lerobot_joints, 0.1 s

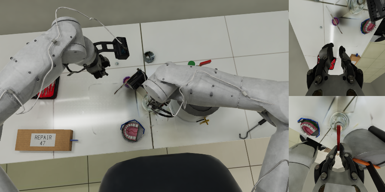R joints 17 -65 -20 -97 13 29 73, 384 -72 139, 1 0 -100, 66 -75 0, 7. L joints -22 -61 20 -75 -7 -39 -64, 500 121 220, 3 -21 -98, -99 -14 0, 15. Camera 188 6 993, 26 -3 -97, -10 -100 0
{"right_j1.pos": 17.2, "right_j2.pos": -65.0, "right_j3.pos": -20.1, "right_j4.pos": -97.3, "right_j5.pos": 13.5, "right_j6.pos": 28.9, "right_j7.pos": 72.8, "right_grip.pos": 6, "left_j1.pos": -22.5, "left_j2.pos": -61.1, "left_j3.pos": 19.9, "left_j4.pos": -75.1, "left_j5.pos": -7.4, "left_j6.pos": -39.5, "left_j7.pos": -64.4, "left_grip.pos": 13}

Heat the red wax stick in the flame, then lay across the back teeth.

{"right_j1.pos": 16.7, "right_j2.pos": -67.6, "right_j3.pos": -22.7, "right_j4.pos": -93.7, "right_j5.pos": 15.8, "right_j6.pos": 27.9, "right_j7.pos": 70.0, "right_grip.pos": 1, "left_j1.pos": -22.8, "left_j2.pos": -60.9, "left_j3.pos": 19.8, "left_j4.pos": -75.2, "left_j5.pos": -7.6, "left_j6.pos": -39.5, "left_j7.pos": -64.5, "left_grip.pos": 13}
